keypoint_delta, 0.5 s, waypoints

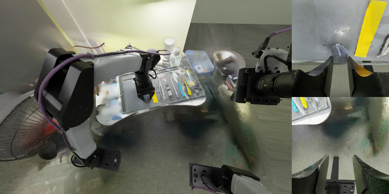R 297 381 171, 6 88 48, 99 -1 -12, 45. L -36 536 254, 1 100 0, 98 -1 20, 27. Camera 564, -7 90 44, 100 8 0

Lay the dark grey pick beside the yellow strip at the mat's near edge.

R500500500504500500495500501 L499514502471500489523499500
